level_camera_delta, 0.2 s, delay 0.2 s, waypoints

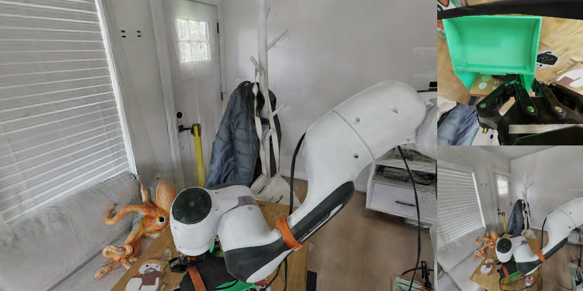R -96 548 500, -9 90 42, -92 8 -37, 24. Camera 597, -2 36 93, 100 6 0

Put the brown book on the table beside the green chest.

R498499499500500500499
